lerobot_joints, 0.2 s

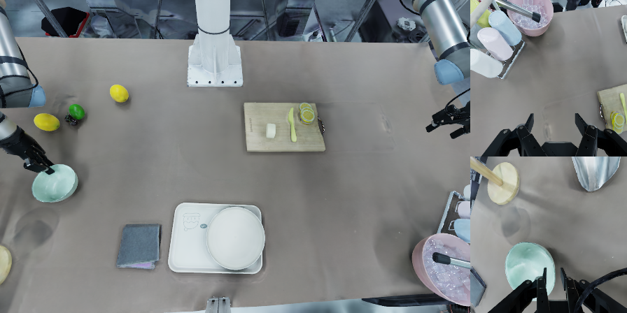R joints 60 -89 83 -38 123 111, 540 -592 55, 26 14 -96, -83 -47 -30, 33. L joints -86 -91 -93 -100 -143 0, 526 736 218, 7 -14 -99, -23 -97 12, 87. Camera 857 2 808, -41 8 -91, 6 100 6
{"right_j1.pos": 60.2, "right_j2.pos": -89.3, "right_j3.pos": 83.5, "right_j4.pos": -38.0, "right_j5.pos": 122.5, "right_j6.pos": 111.4, "right_grip.pos": 37, "left_j1.pos": -85.7, "left_j2.pos": -91.3, "left_j3.pos": -92.7, "left_j4.pos": -100.4, "left_j5.pos": -142.9, "left_j6.pos": -0.3, "left_grip.pos": 99}

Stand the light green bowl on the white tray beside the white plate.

{"right_j1.pos": 60.2, "right_j2.pos": -89.3, "right_j3.pos": 83.5, "right_j4.pos": -38.0, "right_j5.pos": 122.5, "right_j6.pos": 111.4, "right_grip.pos": 0, "left_j1.pos": -85.7, "left_j2.pos": -91.3, "left_j3.pos": -92.7, "left_j4.pos": -100.4, "left_j5.pos": -142.9, "left_j6.pos": -0.3, "left_grip.pos": 100}
